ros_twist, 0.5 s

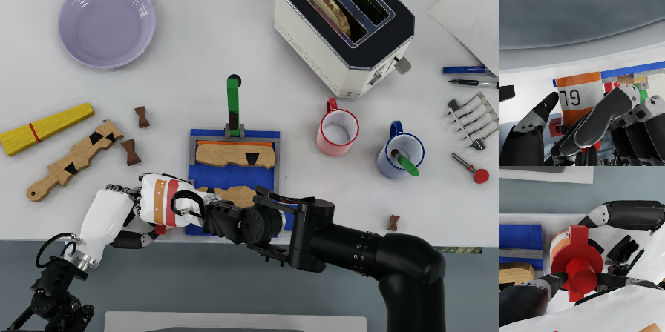R 354 127 85, -2 24 -97, -3 97 24, 26, tips -50 107 195, -57 155 213, -54 106 159, -75 108 152, -95 111 146. L 352 142 27, 16 -92 -37, 98 10 17, 53, tips 33 100 189, 37 184 197, 42 129 142, 58 138 132, 77 145 123. Camera 166 -37 1260, 22 1 -97, 3 -100 0

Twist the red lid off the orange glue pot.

right_twist: {linear: {x: 0.001, y: 0.001, z: 0.005}, angular: {x: 0.00, y: 0.01, z: 0.16}}
right_gripper: {position: 0.000}
right_thumb: {thumb_x: 0.000, thumb_y: 0.000, thumb_z: 0.000}
right_index: {index_x: 0.000, index_y: 0.000, index_z: 0.000}
right_middle: {middle_x: 0.000, middle_y: 0.000, middle_z: 0.000}
right_ring: {ring_x: 0.000, ring_y: 0.000, ring_z: 0.000}
right_little: {little_x: 0.000, little_y: 0.000, little_z: 0.000}
left_twist: {linear: {x: 0.004, y: 0.000, z: 0.000}, angular: {x: 0.01, y: 0.01, z: -0.23}}
left_gripper: {position: 0.008}
left_thumb: {thumb_x: 0.000, thumb_y: 0.000, thumb_z: 0.000}
left_index: {index_x: 0.000, index_y: 0.000, index_z: 0.000}
left_middle: {middle_x: 0.000, middle_y: 0.000, middle_z: 0.000}
left_ring: {ring_x: 0.000, ring_y: 0.000, ring_z: 0.000}
left_little: {little_x: 0.000, little_y: 0.000, little_z: 0.000}
